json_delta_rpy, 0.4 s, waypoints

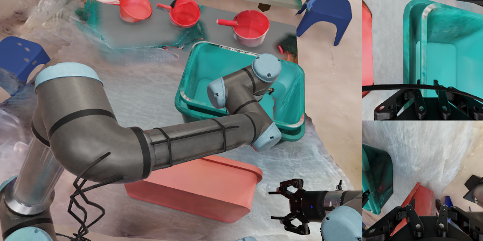R 286 -276 196, 14 48 -87, -92 -26 -29, 63. L 605 -139 173, 23 0 -97, 97 -1 23, 44. Camera -6 1 956, 55 6 -84, 24 -97 9

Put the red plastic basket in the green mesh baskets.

{"right": {"rotation": {"roll": 0.0, "pitch": 0.1, "yaw": 0.0}, "grip": 0.71}, "left": {"position": {"x": -10.6, "y": -0.6, "z": 43.8}, "rotation": {"roll": -0.4, "pitch": -0.4, "yaw": 0.0}, "grip": 0.71}}
